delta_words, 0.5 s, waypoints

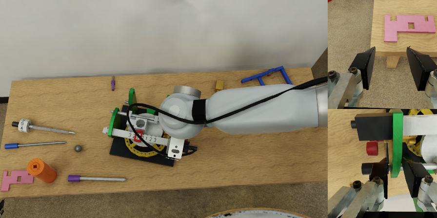R 41 878 329, 2 96 26, -98 -3 21, 24. L -487 945 126, -3 64 77, 100 0 4, 44. Camera 1214, 0 91 41, 100 0 0

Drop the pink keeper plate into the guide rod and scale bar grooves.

R right 35 up 20 tipaway 0 close 24 L right 1 down 1 tipaway 0 close 1
